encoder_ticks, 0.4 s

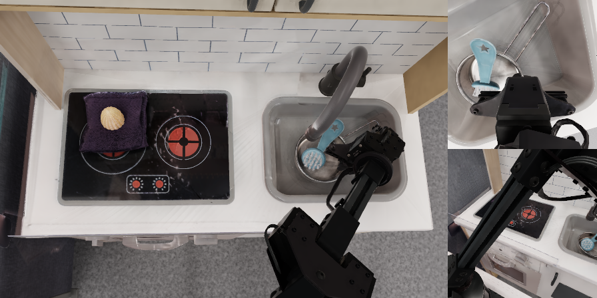R joints -42 43 -7 3 55 -21, 302 -272 47, 0 -1 -100, -39 -92 1, 7. Camera 150 0 764, 24 -8 -97, 1 -100 8
1570,2535,1970,2084,2675,1810,7

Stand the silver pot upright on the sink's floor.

1575,2561,1978,2093,2647,1808,23
